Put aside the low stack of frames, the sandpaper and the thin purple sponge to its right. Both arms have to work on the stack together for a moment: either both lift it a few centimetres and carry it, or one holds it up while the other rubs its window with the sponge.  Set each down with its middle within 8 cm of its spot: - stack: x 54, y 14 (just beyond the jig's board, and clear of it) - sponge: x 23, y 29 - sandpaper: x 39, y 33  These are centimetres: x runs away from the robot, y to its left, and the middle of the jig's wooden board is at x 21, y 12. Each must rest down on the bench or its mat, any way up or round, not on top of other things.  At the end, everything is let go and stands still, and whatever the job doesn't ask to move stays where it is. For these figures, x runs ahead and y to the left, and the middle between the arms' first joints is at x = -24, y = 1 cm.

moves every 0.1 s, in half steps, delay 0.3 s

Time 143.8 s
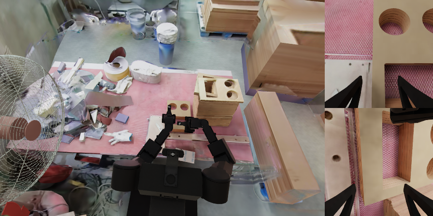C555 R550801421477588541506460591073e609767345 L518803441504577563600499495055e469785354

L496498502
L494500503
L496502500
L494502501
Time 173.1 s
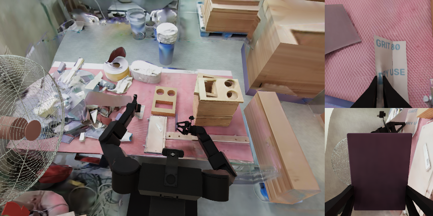C555 R529781412404495529499599513071e608779328 L450809465506586551599500489008e416753371

R485518514493506507490 L501540488
R492520517493508507490 L509534491
R484516518493508509504e451526493 L509536491
R479512512493506507500e449528491 L515534488
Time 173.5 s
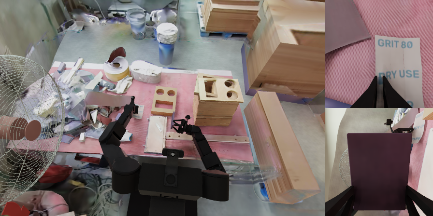C555 R523781415406488532491599509071e598784328 L445814465504586551600501490008e416753370

R485514512493506509490 L519532488
R494520505494504503490 L521528488
R495522507492504503504 L521526488
R491516507494504505500 L521524488
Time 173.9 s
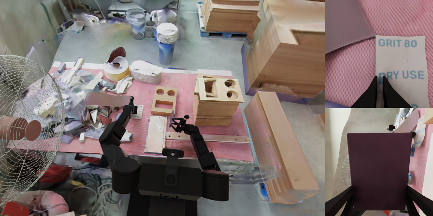C555 R520780418408484535486599508071e593787329 L443816465504586551600501491008e417753371

R487516509493506507490e461518492 L521524490
R491514507494504505490e463518490 L519518492
R494516503494504503504 L510508495500502498524
R500522500494502499500 L502504498500500500524
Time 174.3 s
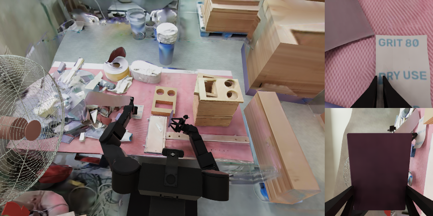C555 R518781420409483537484599506071e590788329 L445819465505587550600500490008e417754371

R502520498496502500490 L498502498500500502519
R502520498
R502520498496502500504
R498516498
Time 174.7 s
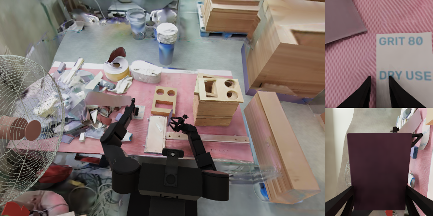C555 R517780420409482538483598506071e587789328 L446820464506587550599499490030e418755370

R498506500498500500490
hold
R500500500500500500504
hold
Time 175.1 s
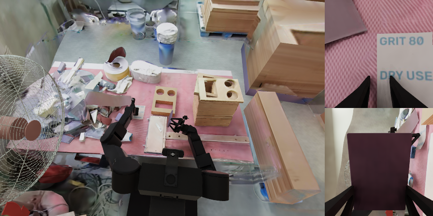C555 R518783420409483539483598504071e587789327 L446820464505587550599500490030e418755370

R500500500500500500490
L498484498500500496500
R500502500500500500504 L500468496497500494500
L507434491498502484500
